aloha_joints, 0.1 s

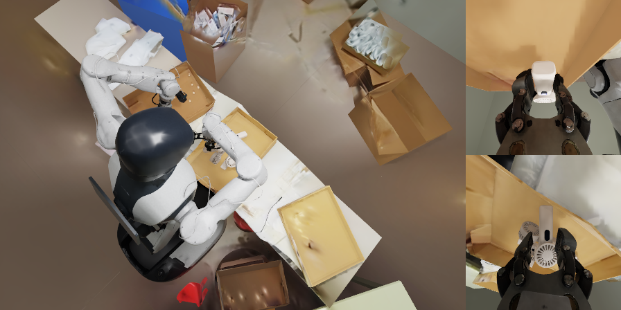R joints 17 -90 -24 -89 -4 -41 60, 295 65 91, -14 3 -99, 77 63 -9, 47. L joints -36 -19 55 -112 -14 21 -76, 235 381 84, -35 6 -93, -16 -99 0, 35. Camera 72 -350 1423, 20 21 -96, 73 -68 0
[-0.625, -0.331, 0.964, -1.949, -0.245, 0.373, -1.333, 0.29, 0.292, -1.562, -0.426, -1.560, -0.075, -0.724, 1.044, 0.39]

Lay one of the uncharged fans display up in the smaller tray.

[-0.601, -0.341, 0.968, -1.934, -0.247, 0.366, -1.314, 0.14, 0.275, -1.552, -0.429, -1.567, -0.119, -0.721, 1.022, 0.39]
